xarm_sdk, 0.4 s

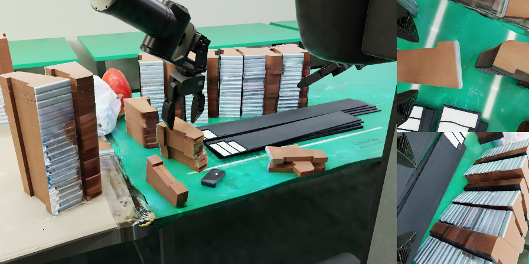R 406 -216 169, 70 39 -60, 49 -87 0, 92. L 384 218 110, 20 5 -98, 26 -96 1, 72. Camera -537 591 524, 83 -38 -40, -42 -91 -1
right.set_servo_cartesian([406.4, -215.6, 169.2, -179.7, -52.9, 28.8])
right.set_gripper_position(850)
left.set_servo_cartesian([384.2, 218.5, 110.5, 179.7, -11.9, 15.3])
left.set_gripper_position(664)

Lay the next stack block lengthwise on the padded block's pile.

right.set_servo_cartesian([406.5, -215.9, 169.1, -179.8, -52.8, 28.9])
right.set_gripper_position(848)
left.set_servo_cartesian([382.6, 218.2, 102.5, 179.8, -11.7, 15.2])
left.set_gripper_position(371)
